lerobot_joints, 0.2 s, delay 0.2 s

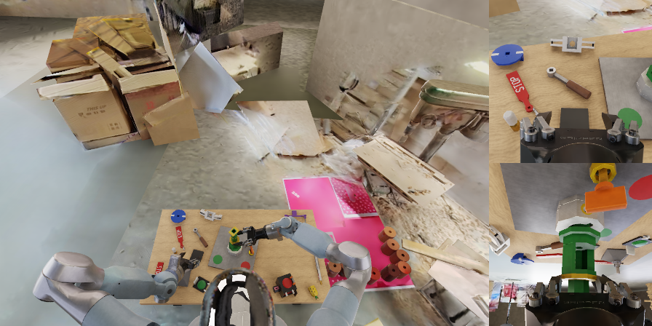R joints 9 52 -72 69 -122 -16 47, 501 19 479, -1 90 -44, -100 -1 -1, 50. L joints 139 30 -56 -121 -95 -18 -37, 434 229 451, 68 -18 -71, -26 -97 0, 76. Camera -59 1 1676, 68 -3 -74, -1 -100 2
{"right_j1.pos": 8.6, "right_j2.pos": 52.3, "right_j3.pos": -71.8, "right_j4.pos": 69.1, "right_j5.pos": -122.2, "right_j6.pos": -15.8, "right_j7.pos": 46.6, "right_grip.pos": 48, "left_j1.pos": 139.0, "left_j2.pos": 30.3, "left_j3.pos": -55.6, "left_j4.pos": -121.0, "left_j5.pos": -95.4, "left_j6.pos": -18.1, "left_j7.pos": -37.3, "left_grip.pos": 73}

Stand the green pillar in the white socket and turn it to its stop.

{"right_j1.pos": 8.2, "right_j2.pos": 52.3, "right_j3.pos": -71.7, "right_j4.pos": 68.7, "right_j5.pos": -122.1, "right_j6.pos": -16.7, "right_j7.pos": 46.8, "right_grip.pos": 31, "left_j1.pos": 139.0, "left_j2.pos": 30.3, "left_j3.pos": -55.6, "left_j4.pos": -121.0, "left_j5.pos": -95.4, "left_j6.pos": -18.1, "left_j7.pos": -37.3, "left_grip.pos": 74}
